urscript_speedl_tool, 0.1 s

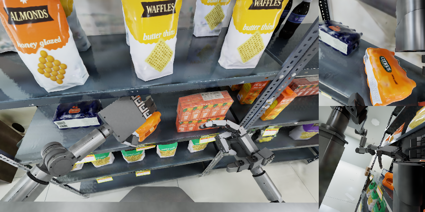R 224 522 226, -91 -4 -41, 39 -39 -83, 128, tips -103 -12 161, -185 -149 142, -165 -174 143, -51 -79 41, -35 -101 41. L -129 547 376, -42 80 43, 15 -41 90, 158, tips -105 9 160, -196 179 120, -174 203 121, -47 83 41, -29 104 41. Base. Head 0 50. Camera 706, 1 76 65, 100 -1 0

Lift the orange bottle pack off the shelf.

speedl(in_tool([0.000, 0.000, 0.000, 0.00, 0.00, 0.00]), a=5) # right
rq_move(57) # right
set_thumb([0.000, 0.000, 0.000]) # right
set_index([0.000, 0.000, 0.000]) # right
set_middle([0.000, 0.000, 0.000]) # right
set_ring([0.000, 0.000, 0.000]) # right
set_little([0.000, 0.000, 0.000]) # right
speedl(in_tool([-0.008, -0.002, 0.030, 0.05, 0.05, -0.01]), a=5) # left
rq_move(16) # left
set_thumb([0.000, 0.000, 0.000]) # left
set_index([0.000, 0.000, 0.000]) # left
set_middle([0.000, 0.000, 0.000]) # left
set_ring([0.000, 0.000, 0.000]) # left
set_little([0.000, 0.000, 0.000]) # left
set_base([0.000, 0.000, 0.00])
set_head([0.00, 0.00])
